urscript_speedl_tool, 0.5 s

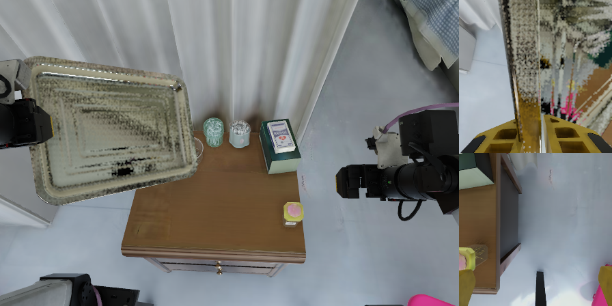R 294 502 240, -1 91 41, 100 1 1, 94. L -331 361 275, -6 85 52, 99 -3 15, 9. Camera 697, 0 85 53, 100 0 0

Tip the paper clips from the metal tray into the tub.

speedl(in_tool([0.000, 0.000, 0.000, 0.00, 0.00, 0.00]), a=5) # right
rq_move(1) # right
speedl(in_tool([-0.104, 0.026, 0.090, -0.55, -0.38, 0.09]), a=5) # left
rq_move(255) # left
